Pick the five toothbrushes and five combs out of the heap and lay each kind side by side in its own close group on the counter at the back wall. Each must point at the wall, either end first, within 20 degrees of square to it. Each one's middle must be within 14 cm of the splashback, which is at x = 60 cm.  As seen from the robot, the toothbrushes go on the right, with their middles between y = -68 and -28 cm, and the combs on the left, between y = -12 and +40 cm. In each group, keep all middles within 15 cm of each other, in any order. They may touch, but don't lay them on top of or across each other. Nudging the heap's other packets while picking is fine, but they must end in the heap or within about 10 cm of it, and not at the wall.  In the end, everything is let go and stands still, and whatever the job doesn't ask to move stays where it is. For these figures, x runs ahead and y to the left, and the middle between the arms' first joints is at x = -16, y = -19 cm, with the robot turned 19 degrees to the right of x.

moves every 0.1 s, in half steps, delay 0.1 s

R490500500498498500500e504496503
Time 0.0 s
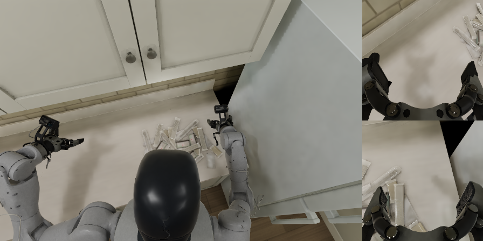C563 R564744381490561579599502510121e586757272 L386708336527560575593503464121e371723230

R465504499496492501500e510488512
R437512498490488500500e520476522
R422524493482484499500e528462532
R418538482476482495500e536452535
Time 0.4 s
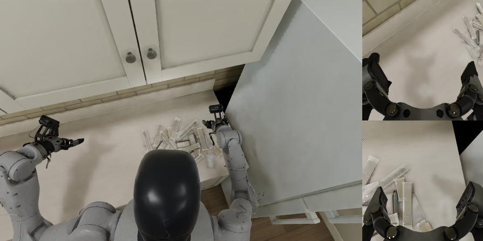C563 R554746380485565574599505516121e589753275 L386708336527560575593503464121e371723230

R434554473471486492500e540444534
R456570463467492490500e543440531
R486576459466500487500e542438526
R511576455464504485500e537442519
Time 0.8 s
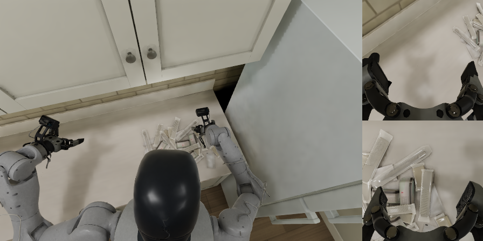C563 R541761373482582554597506523121e597742281 L386708336527560575593503464121e371723230

R526568460468508486500e532448514
R530552469476510487500e525460509
R526530481487506491500e516474503
R514510492494502497500e508490500
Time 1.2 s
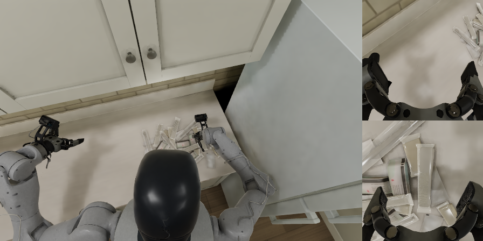C563 R544771366490591540598503518121e602735284 L386708336527560575593503464121e371723230

R506502499
hold
hold
hold
R498504500500500500460
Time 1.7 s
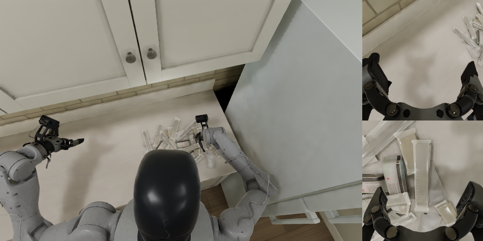C563 R545772366491592539598502517121e602734283 L386708336527560575593503464121e371723230

R498508498500498500460
R497510495500498500460
R497514493500498500460e516476501
R497514493500498498464e520468502
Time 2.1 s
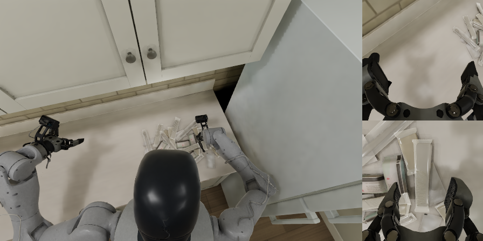C563 R544774365489592539598504518065e603733283 L386708336527560575593503464121e371723230

R507508497501500496478
R502508500502500498492
R500512500
R500518498e508486500
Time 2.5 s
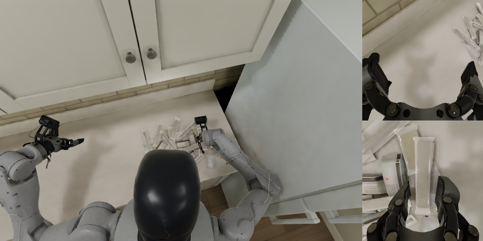C563 R545776365491591540598502519043e605730284 L386708336527560575593503464121e371723230

R500520498e510482502
R506514501
R504510503
R502510500
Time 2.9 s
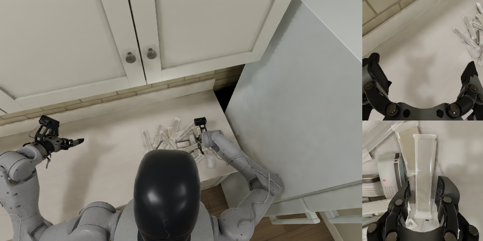C563 R544778365491591539598501519043e606728284 L386708336527560575593503464121e371723230

R502514500
R500518498e504490501
R500518498e506488501
R506512501
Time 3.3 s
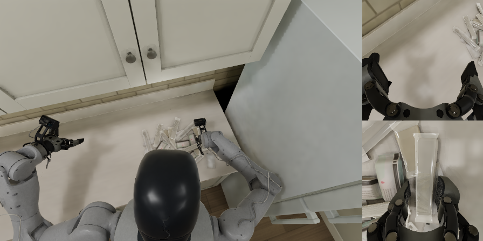C563 R544780365491591540598502519043e606728284 L386708336527560575593503464121e371723230

R500500500
R500500500500500500500
hold
hold
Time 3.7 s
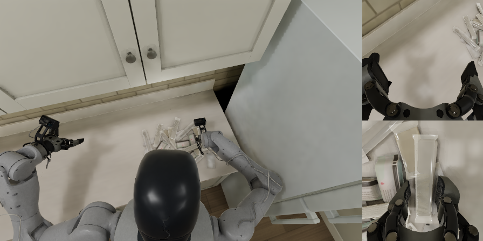C563 R544780365491591540598502519043e606727284 L386708336527560575593503464121e371723230

R500502500500500500460
R500502500500500500460
R500500500500500500471
R500500500500500500473
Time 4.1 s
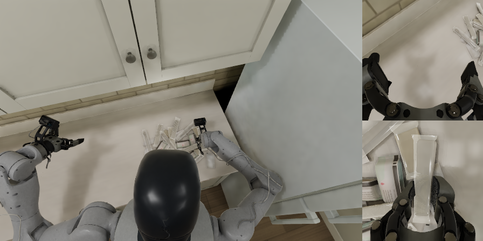C563 R544780365491591540598502519028e606727284 L386708336527560575593503464121e371723230

R500466498500500500473
R500430498500500500473
R499404506
R498402508
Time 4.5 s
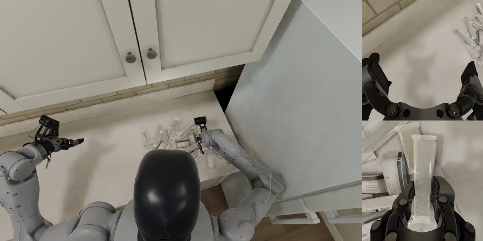C563 R544773364491592539598502519028e607724285 L386708336527560575593503464121e371723230

R499438506e508456512
R499472506e507470505
R506494501
R502496500
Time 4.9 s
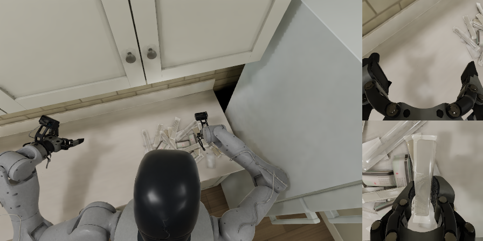C563 R544763365491591540598502519028e608718287 L386708336527560575593503464121e371723230

hold
hold
hold
hold
hold
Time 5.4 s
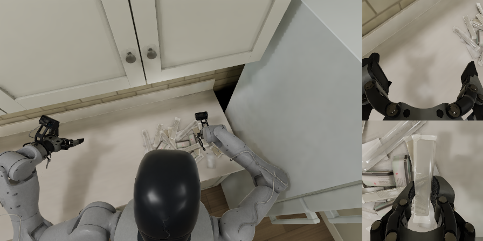C563 R544763365491591540598502519028e608718287 L386708336527560575593503464121e371723230

hold
R492502500e495500503
R465508503497496504490e485502515
R427514506497490507490e465502532
R395518508494486509490e448500547
R367520503494484509490e428498557
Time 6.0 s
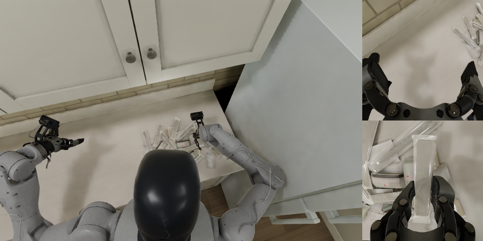C563 R535765366486592538597506522028e603717291 L386708336527560575593503464121e371723230

R343520498494482509490e410494564
R327522489495480507490e394488563
R320520482495480505490e380482560
R318518471498480502490e370476552
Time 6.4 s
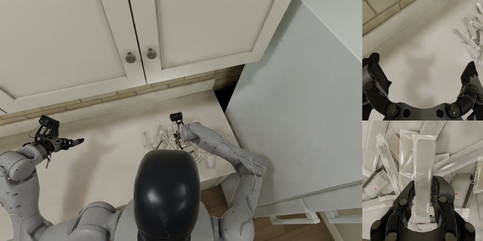C563 R504770364476592531593513533027e586716303 L386708336527560575593503464121e371723230

R323516466500480498490e364470541
R333514459503482494490e362466528
R347510458507484493490e367466513
R364506457511484494490e376466500
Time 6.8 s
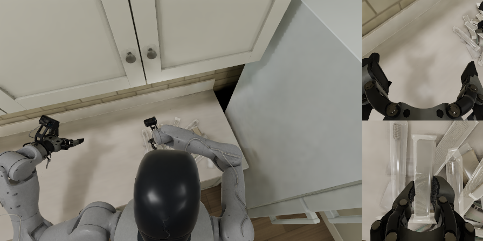C563 R470773357474592528589512544027e560710310 L386708336527560575593503464121e371723230

R381504461511488494490e388468491
R401502467512490492490e399472485
R420498472513492494490e418476482
R441498478511494496490e442482485
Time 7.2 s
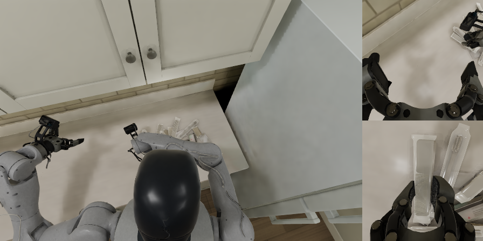C563 R448774350475591532586505551027e540705309 L386708336527560575593503464121e371723230

R467498490507496497490e465490489
R486498497e487496495
R496498501
R499500504
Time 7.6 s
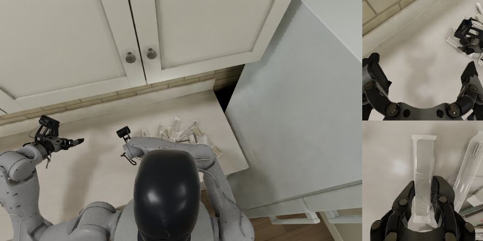C563 R442774347475590535584502554027e533703307 L386708336527560575593503464121e371723230

hold
hold
hold
R498518502
R498536500
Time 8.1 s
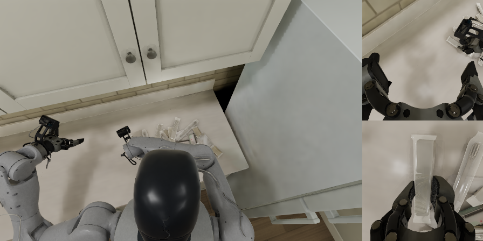C563 R442774348475590536585502553027e533703307 L386708336527560575593503464121e371723230

R501534496
R501522496
R498508500500500502514
R500504498500500500509
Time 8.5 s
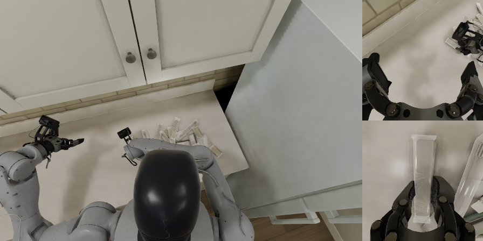C563 R441779348475590536585502553028e532705306 L386708336527560575593503464121e371723230

R500484498500500500507
R500464498
R502424488500500500509
R506396479500500500508
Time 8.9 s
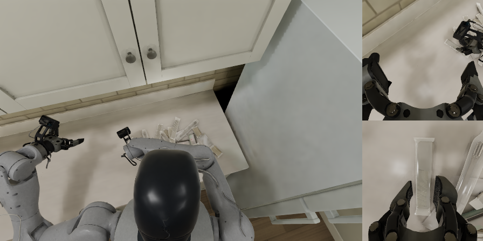C563 R442774347476590536585502553037e533703306 L386708336527560575593503464121e371723230

R503426486502498502506
R502472498
R504498501
hold
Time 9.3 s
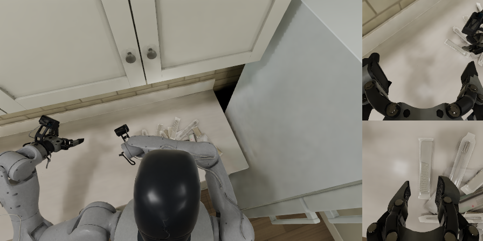C563 R442763345475590536584502554044e535696307 L386708336527560575593503464121e371723230

hold
R513502509502498498500e510494502
R550510528507492495500e535476509
R600520552510486490500e571452514
R650526566509486487500e602432510
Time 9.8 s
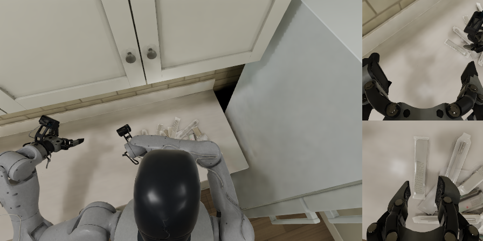C563 R448765347475590537582500558044e541693308 L386708336527560575593503464121e371723230

R682526560504492489500e620420499
R696524538497498493500e625418485
R681518515490504500500e619426472
R645510498489508506500e598444468
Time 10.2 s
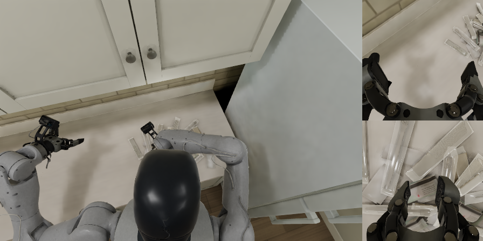C563 R485771355476591533578498563044e563678307 L386708336527560575593503464121e371723230

R591504493493508507500e564464476
R540500495e527484487
R510498500
hold
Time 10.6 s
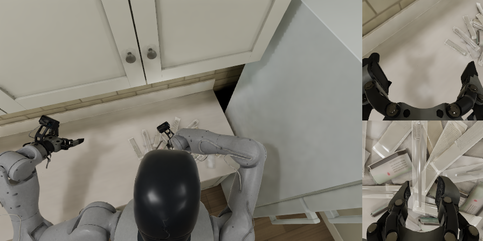C563 R496772354475592531580502560044e573673304 L386708336527560575593503464121e371723230

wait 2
R497504495
R495510493
R496514491
R496516487
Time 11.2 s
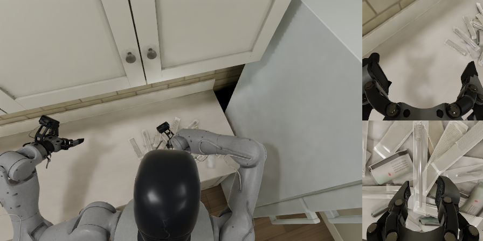C563 R496772354474591532580502560044e573673304 L386708336527560575593503464121e371723230

R496516487
R498512489
R499514494
R498516498
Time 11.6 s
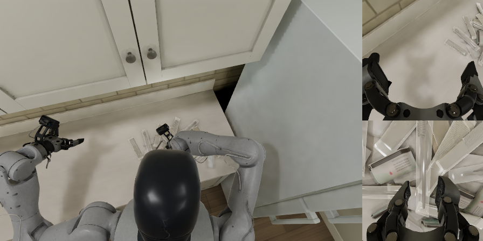C563 R495774352474591531580502560044e572674304 L386708336527560575593503464121e371723230

R500520498
R500518500
R502518500
R502514500
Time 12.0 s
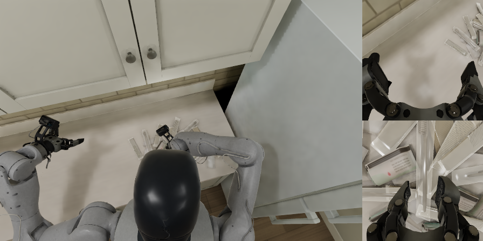C563 R495777352474591531580502560044e572675305 L386708336527560575593503464121e371723230

R502514500
R500514502
R500514500
R500514500
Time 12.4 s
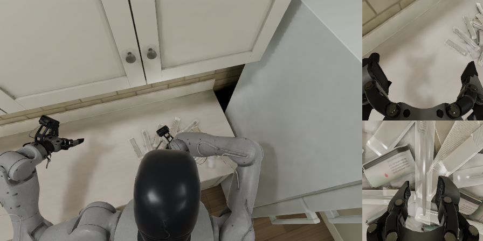C563 R495779352474591531580502560044e571677306 L386708336527560575593503464121e371723230

R502516500
R500500500
R500500500500500500500
hold
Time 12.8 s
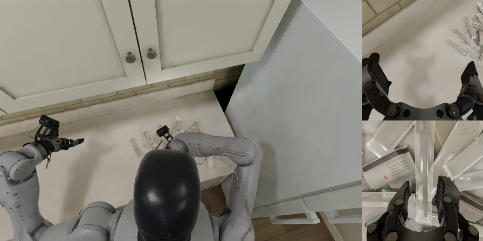C563 R495780353474591532580502560044e571677306 L386708336527560575593503464121e371723230

hold
R500502498500500500460
R500502498500500500460
R500502498500500500469
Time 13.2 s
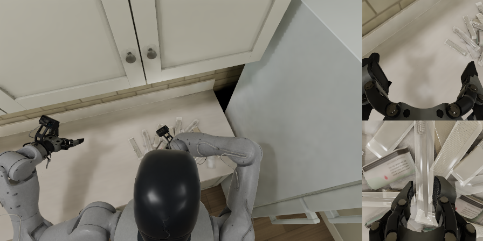C563 R495780353474591532580502560022e571677306 L386708336527560575593503464121e371723230

R500500500500500500479
R500466500500500500479
R500430500500500500479
R497404506
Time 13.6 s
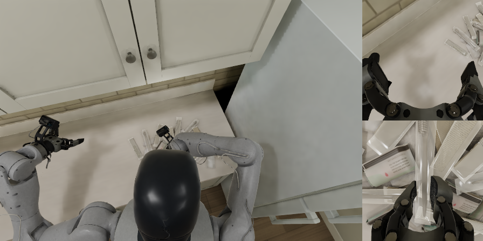C563 R495777352474592531580502560022e572675305 L386708336527560575593503464121e371723230

R497402506
R497440504
R497474504
hold
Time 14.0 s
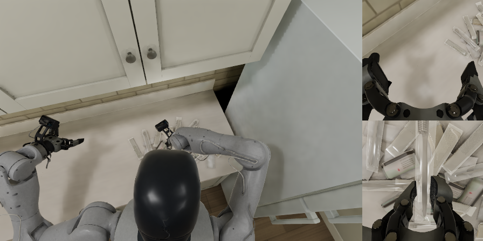C563 R495763353474591532580502560022e574668301 L386708336527560575593503464121e371723230

hold
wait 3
R501502506e498502502
R504504523498504502490e497508504
R511508549497508504490e496514509
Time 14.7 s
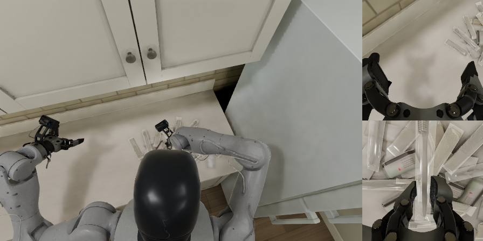C563 R495762354473591532580503560022e574668302 L386708336527560575593503464121e371723230

R519516571499512506490e495524513
R530522587499516506490e493530515
R541526602499518506490e493536517
R556528613501520506490e490540518
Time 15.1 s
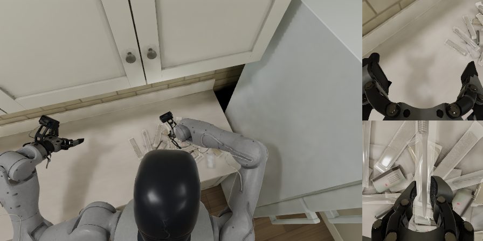C563 R499764368472590533584507553022e573672304 L386708336527560575593503464121e371723230

R569530619501520506490e490546518
R581530620503520505490e490550518
R591528617506520503490e489550516
R599526609506518501490e489552514
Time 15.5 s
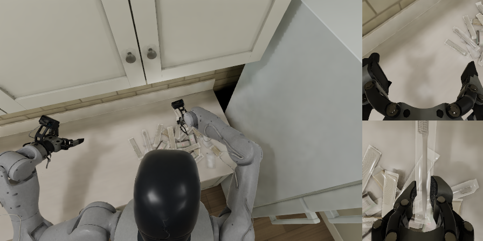C563 R513769391472588538590510542022e571681307 L386708336527560575593503464121e371723230

R605520600509516498490e489552512
R605516590509514498490e490550510
R600512574509512496490e488546508
R592506563511510496490e491542506
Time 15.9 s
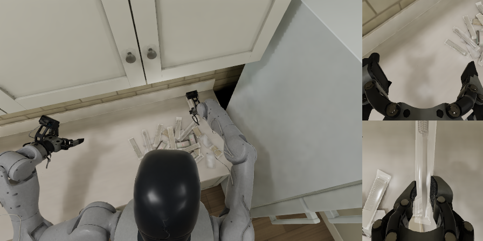C563 R536771412477586546594507533022e569691309 L386708336527560575593503464121e371723230

R578502548509508496490e493536505
R566500537507506495490e491532502
R548500526505504495490e493526503
R528502516e496518501
